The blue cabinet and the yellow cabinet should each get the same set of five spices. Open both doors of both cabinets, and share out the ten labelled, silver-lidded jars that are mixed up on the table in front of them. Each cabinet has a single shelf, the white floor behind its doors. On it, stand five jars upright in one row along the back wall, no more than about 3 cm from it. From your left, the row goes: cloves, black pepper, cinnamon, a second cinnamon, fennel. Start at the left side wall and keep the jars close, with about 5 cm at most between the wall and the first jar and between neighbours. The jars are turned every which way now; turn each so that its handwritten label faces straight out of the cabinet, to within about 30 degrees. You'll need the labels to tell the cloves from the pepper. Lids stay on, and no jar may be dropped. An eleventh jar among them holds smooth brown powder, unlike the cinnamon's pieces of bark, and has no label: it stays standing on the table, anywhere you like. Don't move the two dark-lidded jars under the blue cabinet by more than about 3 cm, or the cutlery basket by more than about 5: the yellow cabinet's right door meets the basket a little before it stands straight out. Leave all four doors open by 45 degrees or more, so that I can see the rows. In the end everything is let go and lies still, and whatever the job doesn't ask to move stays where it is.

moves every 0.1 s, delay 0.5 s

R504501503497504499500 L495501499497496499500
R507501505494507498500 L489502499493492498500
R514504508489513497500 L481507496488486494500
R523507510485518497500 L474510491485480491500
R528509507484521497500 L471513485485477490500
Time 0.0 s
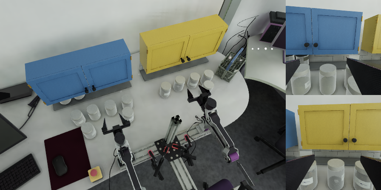C558 R594769434465498594594500535089 L456766377466499594594497534088

R533509504485523498500 L471514480486475490500
R528508499488519499500 L475514478489477491500
R526508497490517500500 L481512479491482493500
R519506496493512500500 L487509483494487495500
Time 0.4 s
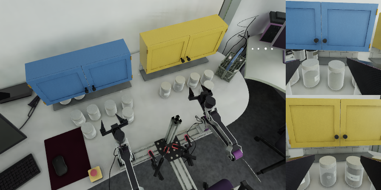C558 R601770437484511598599501516089 L448768375447514584584497554088

R513505497495508500500 L491506486496490497500
R506502498498504500500 L496503493498495498500
R502500499 L498501497
L499499499
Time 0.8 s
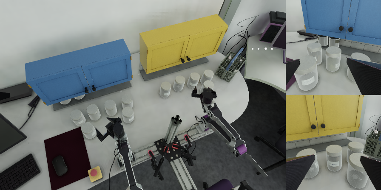C558 R613774437513528595599501486089 L438774367428532561564499577088

hold
hold
hold
hold
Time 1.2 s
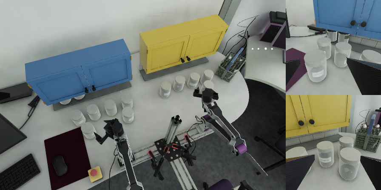C558 R616775436520532593598501479089 L436775363424536554557500582088

hold
hold
R485501498500492500500 L512500509501508501500
R471501496500483500500 L525500518501517501500
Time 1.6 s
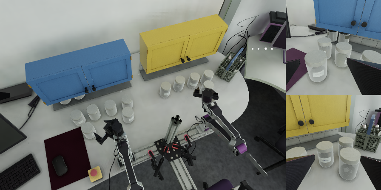C558 R616775436520532593598501479089 L436775363423536553557500582088

R455501490500474500500 L541501526500527501500
R448501485501470500500 L549503528500531500500
R444502481501467500500 L555502526500533500500
R446503478500467500500 L556502523500534500500
R448504474500467499500 L558502519500535500500
R450505472500467499500 L556503516500533500500
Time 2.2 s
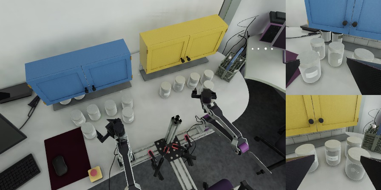C558 R609775435506533594600500493089 L442775367431535564568499573088

R452505468499467499500 L558503512500533501500
R455504467500469499500 L558503509500532501500
R461503469500472500500 L552502506500529500500
R467503472500476500500 L544502503500524500500
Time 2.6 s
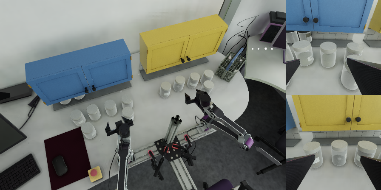C558 R585776427460533586591500542089 L465776378471536589595499531088

R479503481500485500500 L529501502501516500500
R486502487500489500500 L521501501501511500500
R493502494501494500500 L510501501500505501500
R498502499 L505501501
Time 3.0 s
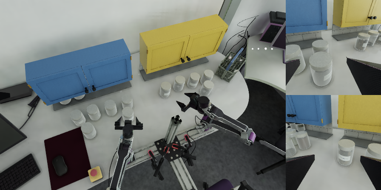C558 R568776416430533564568500574089 L485776381507537593600499493088

R500502500 L502500501
hold
hold
hold
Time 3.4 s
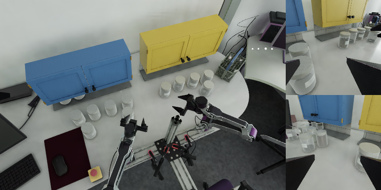C558 R560776409418532547550501587089 L495776381525536590596499473088

hold
hold
hold
hold
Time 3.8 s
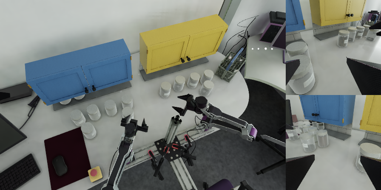C558 R560776409418532547550501586089 L496777382526537589596499473088

R510501519499507500460 L493500503500496500500
R521502537499513500460 L485499506499492500500
R531500555500518501470 L475502509496486500500
R534498560500518502490 L469505512495482500500
R535499564500518502500 L464507514494480500500
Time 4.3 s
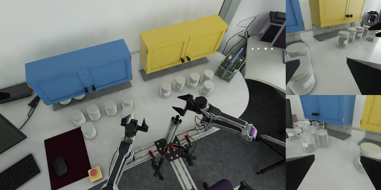C558 R560777409418532547550500587089 L496776382526536589596500472088

R532500564499516502500 L461509515492478500500
R530498565500515503500 L459509516491477500500
R529497566500514503500 L461509517492478499500
R530497566501515503500 L461509517492478499500
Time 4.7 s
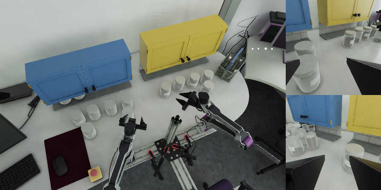C558 R569775426426529561564500577046 L489777385513539591599499487088

R530496568502516503500 L461510516492478499500
R530496567503515503500 L464509515493480498500
R530495567504514503500 L468508513493482497500
R526495559503513502500 L473507510495485498500
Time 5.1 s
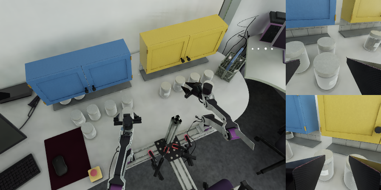C558 R581773449439523575578500563046 L474780391487547587599499515088

R522496550503511502500 L478505509496487499500
R515495535503507502500 L485505506496491499500
R511495525502505501500 L489503504497494499500
R506498513501503501500 L493502501499496499500
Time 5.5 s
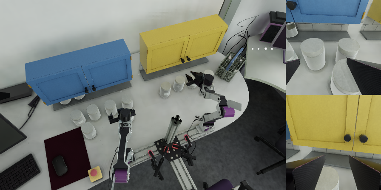C558 R592770474454516587588500547046 L461782397466555577591499541088

R504498506 L496502499
R503499502 L497501498
R502499502 L497500498
R502498502 L498500498
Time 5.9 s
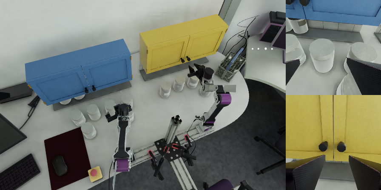C558 R599769488463512592593500537046 L456783400459558570586500551088

R502499501 L498500499
R502499501 L498501499
hold
hold
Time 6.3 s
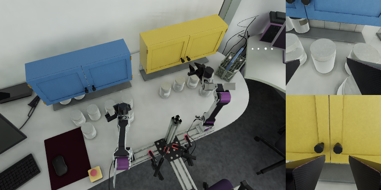C558 R599768489464512593593500536046 L455784400458558570585499552088

hold
hold
R495500507 L493508507498500500500
R490501515 L485517515497499500500
R486502521499499500500 L482522522
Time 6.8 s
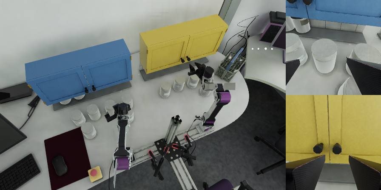C558 R600768489465511593593500536046 L455784400457558569585499553088

R486504523 L482523525
R488502523 L484522526499501500500
R488503523 L485521526
R491502518 L488517522501501500500
R493502513 L492512519
R496502506 L496507511
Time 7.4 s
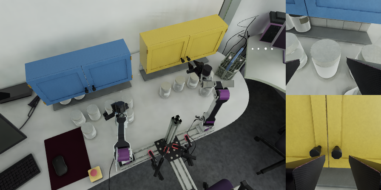C558 R597768496465511593594500535046 L449790406456559568584500554088

R496502502 L499502506
R497501500499500500460 L500499502501501500460
R497502499499500500460 L500498502501501500460
R497501499499499500467 L500498502501501501460
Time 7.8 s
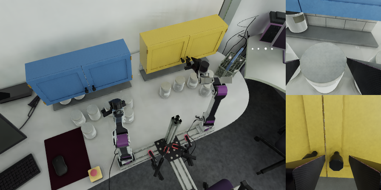C558 R595768503465511593594500535046 L445796415457559568585500553088

R499501499500500500477 L500498502501501501460
R500501500500500500476 L500498501501500500460
R500501500500500500476
hold
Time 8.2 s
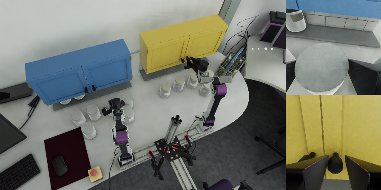C558 R594768504464511593593500536023 L444796416457560568585500553077

hold
hold
hold
R512501489500496499490 L500487501502501501490
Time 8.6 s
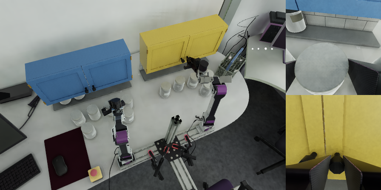C558 R594768504464511593593500536024 L444796416457559568585500553077

R523501478500493499490 L499476502503501501490
R531502469499490499490 L500460503503506501490
R533501467500489499490 L502450505503511501490
R536500468500489499490 L505442504504516502490
R536499471501490499490 L509441503504519502490
R536498474501490498490 L516445502503520501490
R536497477501489498490 L522450502502521501490
R527499483500491499490 L532460502501523501490
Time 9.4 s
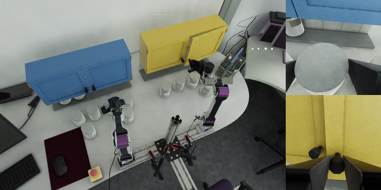C558 R599768493448511585585500552024 L445787416464559572589500545077

R517501488499493500490 L539468502501524500490
R509501495499497500518 L546479502500524500490
R505501499499499500518 L551487501500524500490
R512502490499501500516 L554495501500524500490
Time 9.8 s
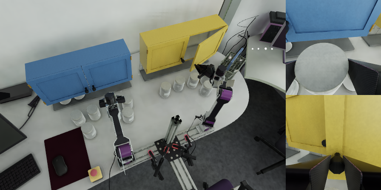C558 R609768481432511572572499569024 L453769417487559580599500516077

R521500480500502501500 L554500500499523500490
R511497476500508502500 L554503500499522500490
R494496477500512502500 L554504500499522500490
R473491477504518500460 L554508499499523500490
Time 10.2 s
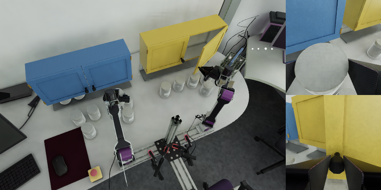C558 R613769478427512567568500573039 L469761418513559580599499484077

R463487478506524500460 L553511499499522500490
R459485479507523500472 L550519498498521500490
R462486482506520500492 L550524497498521500490
R466488495505519500500 L547530496498521499490
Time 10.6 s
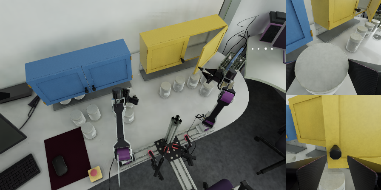C558 R618769471435512575576504565041 L489762417536559573590500456077

R467489506504518500500 L546535495498520499490
R467491520504519500500 L542538495498518500490
R467490531505521500500 L541541494498518501490
R476491537504522500500 L537538495499517500490
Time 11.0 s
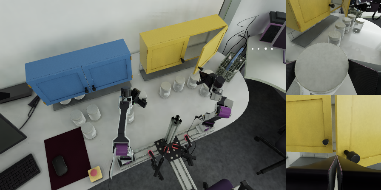C558 R607765467468508594595501532000 L508767416555559559573500432077

R487493537503523500500 L534536496499515500490
R510493531502522500500 L527530497499512500490
R526494524501520499500 L522525498499510500490
R539495503501515499500 L513520499499506500490
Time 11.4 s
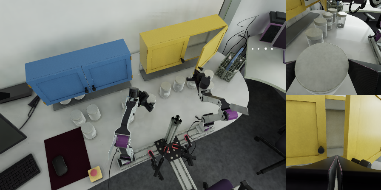C558 R599761473501501600600500499000 L524779414568559543554499416077

R541496485501510500500 L507517498499503500490
R549498471501509500500 L504514498
R556497466501509500500 L503512498
R562498465501509500500 L503507499
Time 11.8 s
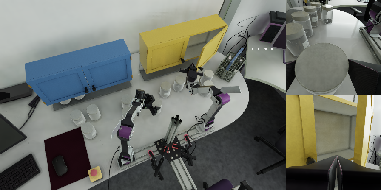C558 R602759484532499595595500468000 L534791413574559531540499408077

R567497465501509500500 L503503499
R570498468500509500500 L503501499
R570498471500508500500 L503500499
R569498478501506500500 L503500498
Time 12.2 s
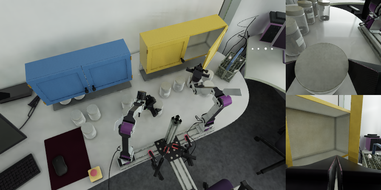C558 R617759477542498591591500458000 L535796413575559530538498408077

R569498484501504500500 L502500499
R562499491500503500500
R555500497500502500500
R535498503500499499500
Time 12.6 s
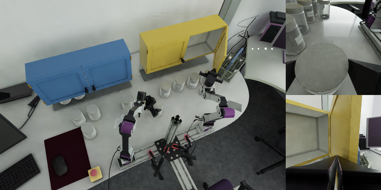C558 R642758466549499587587500451000 L535797413575560529538498407077

R521497505501499499500
R509497504
R504497502
R501497500
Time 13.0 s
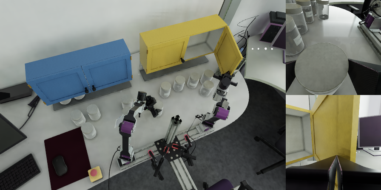C558 R663759462549499587587500451000 L535797413575559529537498407077

R501497500
R501497500
R501497500
R501497500
